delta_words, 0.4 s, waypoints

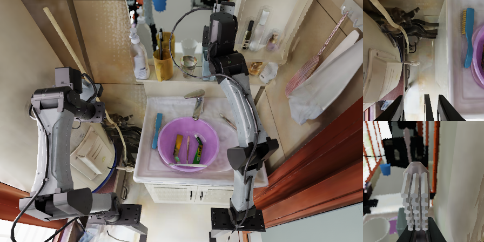R 131 351 643, 17 8 98, 98 0 -18, 10. L -306 555 414, 1 89 46, 100 0 -3, 32. Camera 873, -1 82 57, 100 1 0

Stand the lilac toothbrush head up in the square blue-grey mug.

R right 3 down 58 away 23 tipnear 8 tipleft 1 close 10 L left 1 tipaway 0 open 1
